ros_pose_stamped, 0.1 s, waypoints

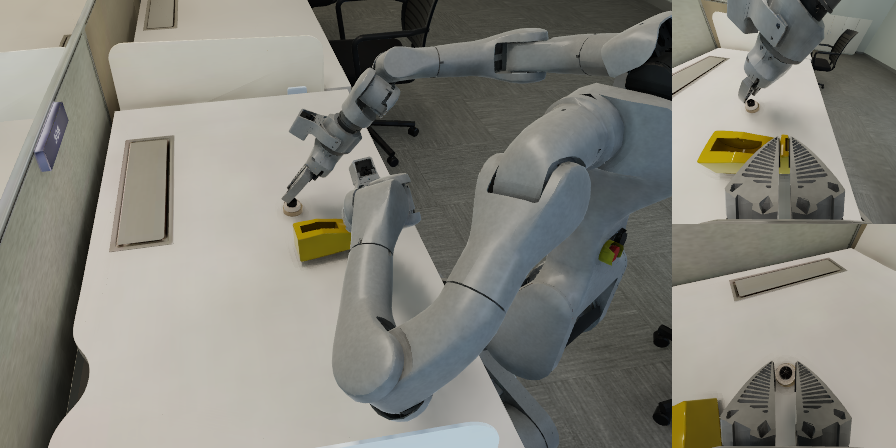R 629 112 60, 46 33 -82, 57 -82 0, 37. L 431 91 90, 64 -39 -66, -45 -89 10, 16. Camera -266 793 860, 57 -53 -63, -68 -73 0
right_pose: {position: {x: 0.6293, y: 0.1119, z: 0.0598}, orientation: {x: -0.911, y: -0.287, z: -0.282, w: 0.090}}
right_gripper: {position: 0.0369}
left_pose: {position: {x: 0.4310, y: 0.0906, z: 0.0903}, orientation: {x: 0.891, y: -0.190, z: 0.389, w: 0.137}}
left_gripper: {position: 0.0163}

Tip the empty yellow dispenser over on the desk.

right_pose: {position: {x: 0.6170, y: 0.1008, z: 0.1090}, orientation: {x: -0.912, y: -0.280, z: -0.287, w: 0.092}}
right_gripper: {position: 0.0377}
left_pose: {position: {x: 0.4397, y: 0.1097, z: 0.1283}, orientation: {x: 0.884, y: -0.158, z: 0.332, w: 0.288}}
left_gripper: {position: 0.0000}
